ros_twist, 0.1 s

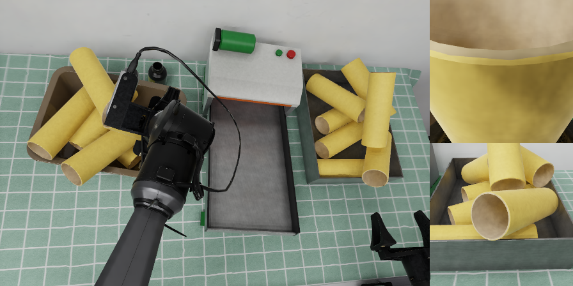R 178 -297 145, 96 -4 -28, -4 -100 2, 100. L 372 217 185, 37 19 -91, 89 -34 30, 53. Camera 156 206 733, 31 -19 -93, -7 -98 17

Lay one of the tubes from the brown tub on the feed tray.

right_twist: {linear: {x: 0.000, y: 0.000, z: 0.000}, angular: {x: 0.00, y: 0.00, z: 0.00}}
right_gripper: {position: 0.100}
left_twist: {linear: {x: -0.004, y: -0.136, z: 0.007}, angular: {x: -0.33, y: 0.14, z: 0.08}}
left_gripper: {position: 0.042}
